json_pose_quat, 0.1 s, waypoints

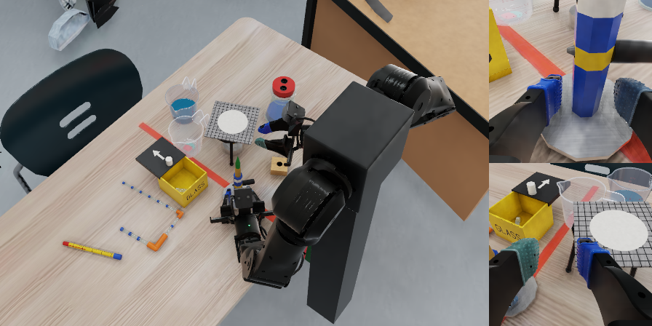R 269 -99 164, 86 42 -30, 44 -90 0, 31. L 263 -4 28, 71 -66 -22, -68 -73 0, 41. Camera -186 544 1206, 35 -44 -83, -78 -63 1
{"right": {"position": [0.269, -0.099, 0.164], "rotation": [0.136, -0.785, -0.182, -0.577], "gripper": 0.031}, "left": {"position": [0.263, -0.004, 0.028], "rotation": [0.229, 0.728, -0.284, 0.580], "gripper": 0.041}}

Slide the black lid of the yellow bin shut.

{"right": {"position": [0.266, -0.127, 0.154], "rotation": [0.133, -0.791, -0.179, -0.569], "gripper": 0.032}, "left": {"position": [0.264, -0.009, 0.030], "rotation": [0.230, 0.724, -0.284, 0.585], "gripper": 0.042}}
